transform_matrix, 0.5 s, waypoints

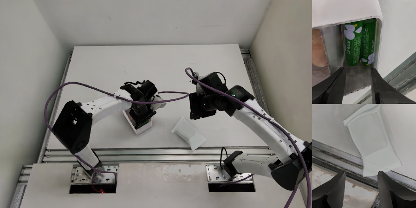R 197 -142 203, 38 32 -87, 32 -93 -20, 38. L 221 104 86, 9 -15 -98, -83 -56 1, 27. Camera -175 21 939, 50 0 -86, -1 -100 -1
right matrix: 0.871 0.316 0.377 0.197 0.199 -0.927 0.318 -0.142 0.450 -0.202 -0.870 0.203; gripper: 0.038
left matrix: 0.551 -0.830 0.091 0.221 -0.816 -0.558 -0.149 0.104 0.174 0.007 -0.985 0.086; gripper: 0.027

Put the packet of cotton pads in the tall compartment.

right matrix: 0.869 0.265 0.418 0.217 0.177 -0.955 0.237 -0.185 0.463 -0.132 -0.877 0.208
left matrix: 0.499 -0.863 0.083 0.223 -0.838 -0.505 -0.207 0.100 0.221 0.034 -0.975 0.127
